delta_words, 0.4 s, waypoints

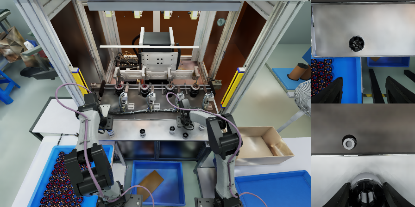R 181 855 545, 1 94 35, 100 -1 -1, 34. L -255 700 433, 0 94 33, 100 0 -1, 48. Camera 876, 0 77 64, 100 0 0

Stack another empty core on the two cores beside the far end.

R left 1 up 38 near 3 tipaway 0 close 8 L right 0 tipnear 1 open 1
